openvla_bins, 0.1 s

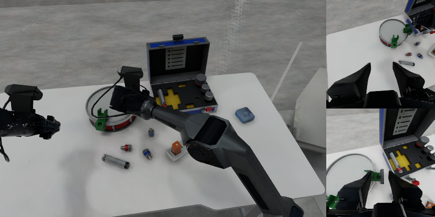R -91 -42 817, 9 -7 99, 99 13 -8, 42. L -330 47 634, 6 9 99, 99 10 -6, 57. Camera 723, 2 -65 -76

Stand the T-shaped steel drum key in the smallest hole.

127 129 129 128 128 128 107 128 128 128 128 128 128 146
